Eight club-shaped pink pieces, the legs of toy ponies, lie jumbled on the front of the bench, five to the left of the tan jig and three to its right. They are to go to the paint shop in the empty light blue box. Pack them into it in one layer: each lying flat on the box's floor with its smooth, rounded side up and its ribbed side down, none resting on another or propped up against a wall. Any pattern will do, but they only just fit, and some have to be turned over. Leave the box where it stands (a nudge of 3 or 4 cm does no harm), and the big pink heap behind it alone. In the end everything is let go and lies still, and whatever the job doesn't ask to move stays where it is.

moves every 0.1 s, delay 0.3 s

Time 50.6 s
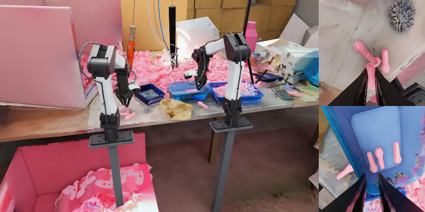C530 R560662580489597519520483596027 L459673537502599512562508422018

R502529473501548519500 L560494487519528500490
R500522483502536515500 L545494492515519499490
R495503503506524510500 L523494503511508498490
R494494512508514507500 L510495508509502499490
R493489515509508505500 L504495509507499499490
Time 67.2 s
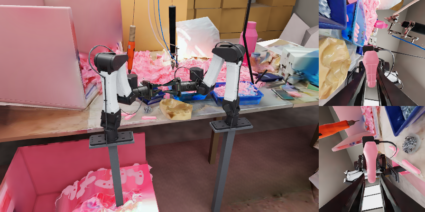C530 R502647546400506493507597478033 L502650553585506553494402521024

R500499500501500501467
R500499500501500501467
R500499500501500501483
R500499500501500500483
R500499500501500500483
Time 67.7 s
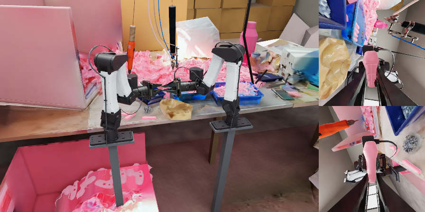C530 R502647546400506493507597478017 L501650553585506553494402521024

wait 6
L501500500500501500514
L501500500500500500514
R500502500501500499490 L497505499498499501513
R501506500501501498490 L494509498496498502500
R506523501507501490490 L476538488481492509500
R512538502513501483490 L460563478468486515500
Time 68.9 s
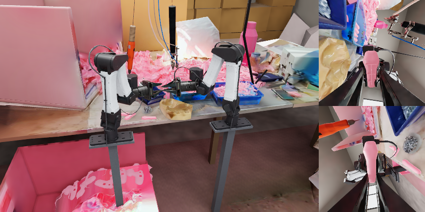C530 R502647546400506492507597479017 L501650553585506553494402521037

R532539513530501476490 L441560471462477520500
R549536522545500471490 L431550469460471523500
R565530534556496467490 L427531472462469526500
R570531537560490462490 L422533473458467529500
R572535537556480457490 L416539472449466534500
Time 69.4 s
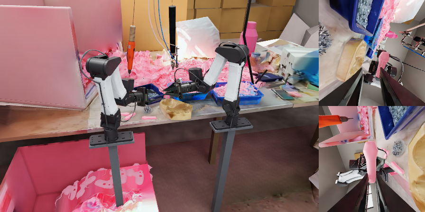C530 R508653548403522497522597504017 L488660546573531561501410544037

R576537536553472454490 L411537468446465537500
R580536541548464453490 L412537468444469537500
R584534547544458453490 L418536468444473535500
R583536554540453451490 L437535470453482527500
R581537559537449449490 L454526473464488520500
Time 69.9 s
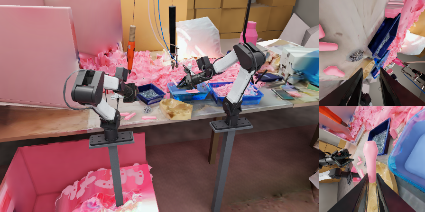C530 R529655567417553515549558565017 L462662544531573560500436577037

R560533554534447449490 L472511478479494512500
R539529546531446450490 L484502486489497508500
R521525526522456460490 L491499489494498505500
R510522506512468470490 L493498491496498503500
R509520494502482481490 L494498493497499503500
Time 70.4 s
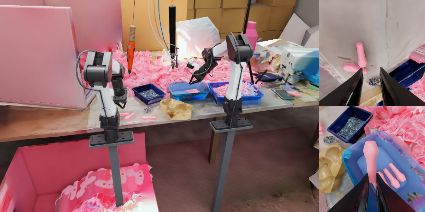C530 R549660595446582519524493597017 L446672539504596526496474597037

R510517493498492488490 L495497494497499502500
R510515492495498493490 L496497496498499502500
R508514492494500495490 L497497498
R507514491493501496490 L498499499
R507513491493502497490
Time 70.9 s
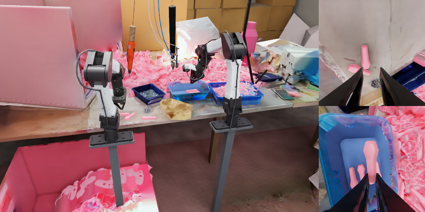C530 R550662599461590520492475597017 L445672537502597523496477597037

R505511493493502498490
R503508495495502499490
R501505496497501499490
hold
hold
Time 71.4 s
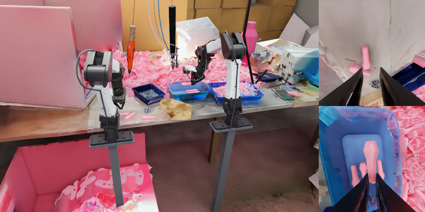C530 R551665597464592516491480597017 L444672537501597522496478597037

hold
hold
R496504499499500500490 L500505498497500500506
R493508497497499500490 L500509497494500500506
R485519494494496499490 L500519495489500500500
R478528491492494498490 L501526494485501501500
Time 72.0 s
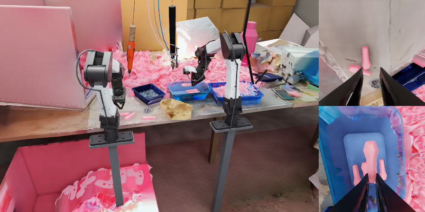C530 R551666597465592514491482598017 L444672537501597523496477597040

R475531489491494497490 L501527495485501501500
R477529490492494497490 L501523497487501500500
R486522494494497498490 L501518500490501500500
R493519497495499498490 L501515501492501500500
R498513499496500499490 L501512501494501500500
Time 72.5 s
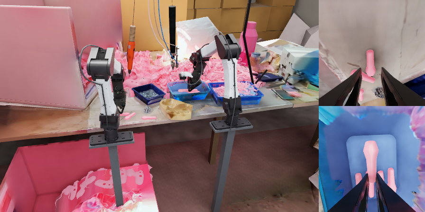C530 R544677592468595501484493599017 L444680535499600507496493600043

R498510500 L501509501496501500500
R499505501 L501506500
R498502502 L501504500
R499502501 L501504499
R498502501 L501504499
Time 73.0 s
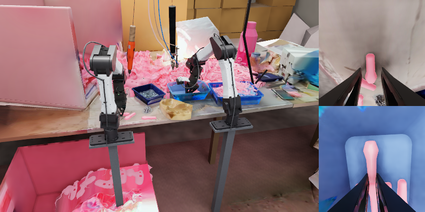C530 R543682591469595496484499599017 L444683536499600501496499600043

R499502501 L501504498
R499502500 L501503499
L501502499
hold
hold
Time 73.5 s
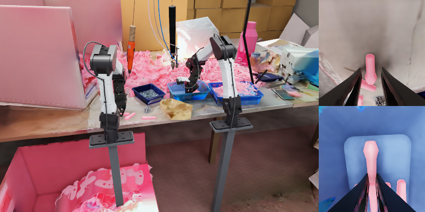C530 R543682592469595497484498599017 L444684536499600499496501600043

hold
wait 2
R499500499499499500514 L501500499499500500460
R499500499499500500505 L501500499499500500460
L500500500500500500478
R499498500500500500495 L500500500500499500479
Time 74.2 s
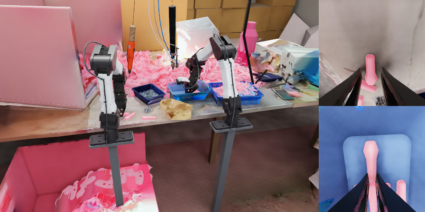C530 R543683592469595497484498599018 L444684536499600499497501600022

R499498500 L500500499500499500479
R499498500
R499498500
R499497500
R499496501
R500489503503500501500 L500496500502500500490
R500481505505500502500 L500491500504500499490
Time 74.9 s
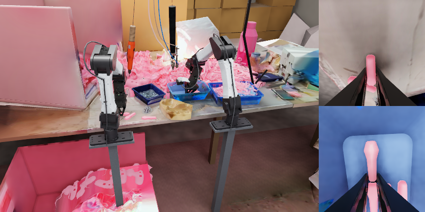C530 R543683592469595496484499599021 L444684536499600499497501600022

R508467507508504505500 L500479500512500499490
R516453510511507508500 L500467500519500498490
R520445499510510511500 L501466499520500498490
R524449485505512513500 L501470500517500499490
R513464459500508513500 L501486498509500499490
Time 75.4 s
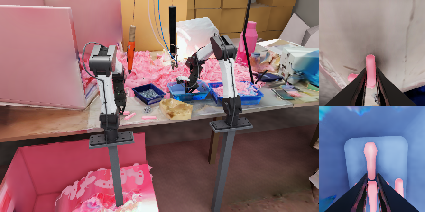C530 R543676593466594501485493599021 L444679536500600509497491600022

R501475442496503513500 L500497495
R476487435497492509500 L500503495
R454493437500483506500 L501503496
R437499438503476504500 L501502498
R435503441504475504500 L500502498
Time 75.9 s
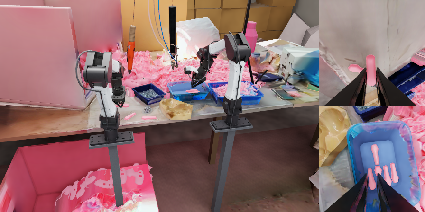C530 R548661579454589507494489599021 L444671536501597524496476597022

R440505447503482501500
R444507452501490498500
R446514456498507489500 L501499501
R446519461496521481500
R438519463500531480500
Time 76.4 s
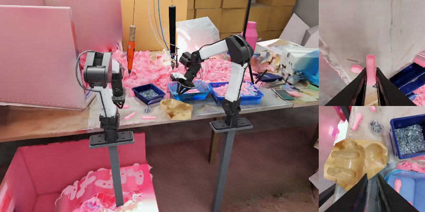C530 R521662552453587489458489590021 L444672536501597523496477597022

R435519462503537480500
R448517470505533485500
R461513480506528490500
R483507498506521494500
R494502511505516497500
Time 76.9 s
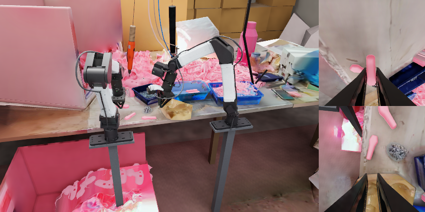C530 R494670527473596491472501596021 L444672536501597524496476597022

R500501513504510499500
R500501511504506500500
R499500510504504500500
R499500510504504501500
R499500509503503501500
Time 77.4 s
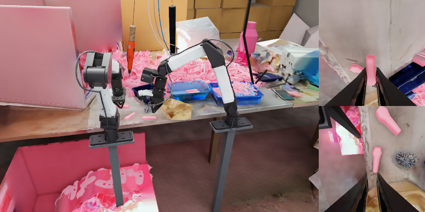C530 R490672525477597497487500599021 L444672536501597524496476597022

R498500507
R498500504
R498500501
hold
hold
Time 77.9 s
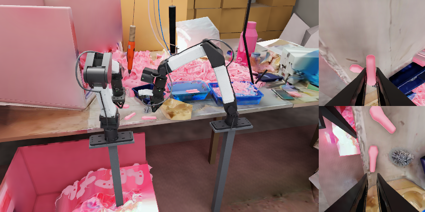C530 R490672527478597501491497600021 L444672536501597524496476597022

hold
hold
R502501499
R502501499
R502501499
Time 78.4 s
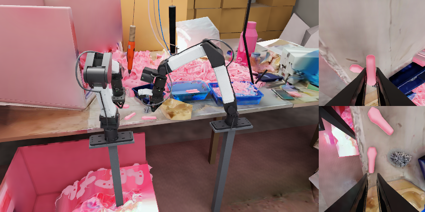C530 R490672527477597501491497600021 L444672536501597524496476597022

hold
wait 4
R500504499499502499513
R501509499498504497513
R501518499498505495508
R501527498497506493500
